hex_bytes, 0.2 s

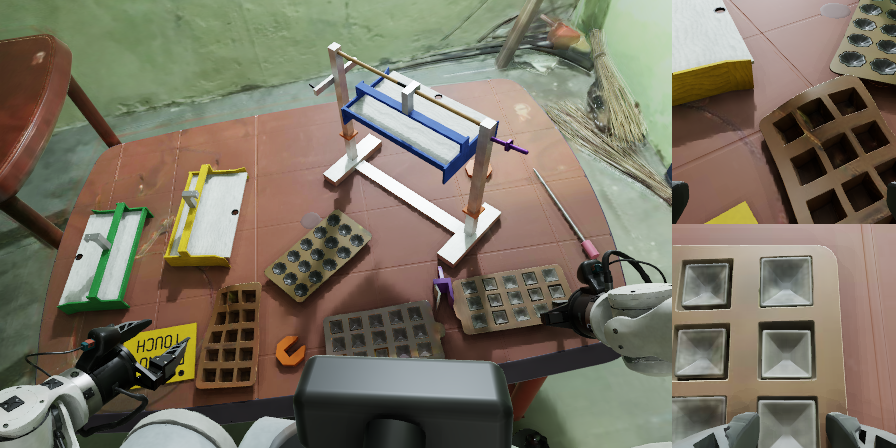R 293 818 335, -5 87 50, 99 0 10, 30. L -401 725 290, 36 59 72, 90 -1 -44, 82. Camera 851, -12 82 56, 99 14 0

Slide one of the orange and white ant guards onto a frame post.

8468097808027F9802A4F800800800800800800000
